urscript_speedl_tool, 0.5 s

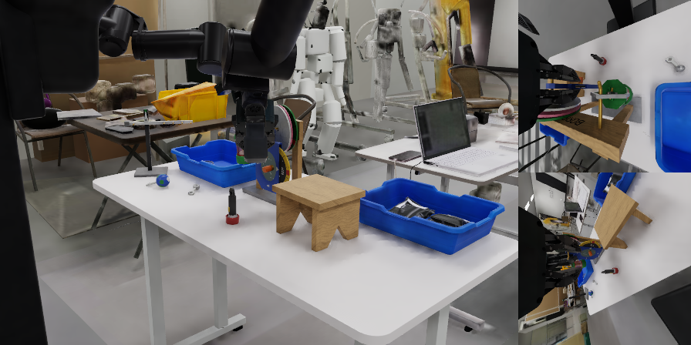R -11 298 1189, -1 64 77, -100 0 -1, 39. L 4 339 1397, 25 91 -32, 77 1 63, 19. Camera 540, 0 30 96, 100 1 0

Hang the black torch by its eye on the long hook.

speedl(in_tool([0.000, 0.000, 0.000, 0.00, 0.00, 0.00]), a=5) # right
rq_move(157) # right
speedl(in_tool([-0.001, -0.022, -0.121, -0.01, 0.00, 0.00]), a=5) # left
rq_move(207) # left
